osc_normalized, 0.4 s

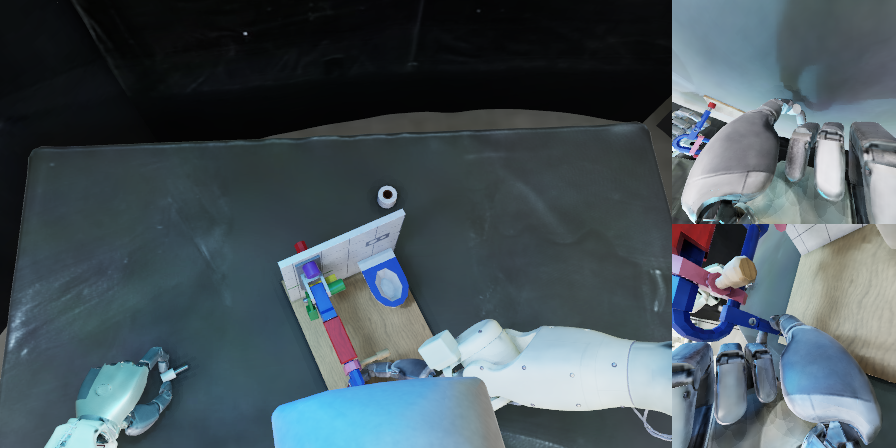R 247 18 71, 41 88 -24, 90 -43 -3, 13, tips -38 -85 194, -36 -104 194, -20 -77 98, -1 -80 91, 17 -86 81. L 284 324 23, 18 -31 -93, 96 25 10, 13, tips -42 87 192, -42 108 192, -20 75 101, 1 78 94, 18 84 83. Camera 176 51 1037, 33 -2 -94, -6 -100 0

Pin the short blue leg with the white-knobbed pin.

[0.000, 0.000, 0.000, 0.000, 0.000, 0.000, 1.00, 0.000, 0.000, 0.000, 0.000, 0.000, 0.000, 0.000, 0.000, 0.000, 0.000, 0.000, 0.000, 0.000, 0.000, 0.000, 0.001, -0.001, 0.123, 0.000, 0.000, 0.000, 1.00, 0.000, 0.000, 0.000, 0.000, 0.000, 0.000, 0.000, 0.000, 0.000, 0.000, 0.000, 0.000, 0.000, 0.000, 0.000]
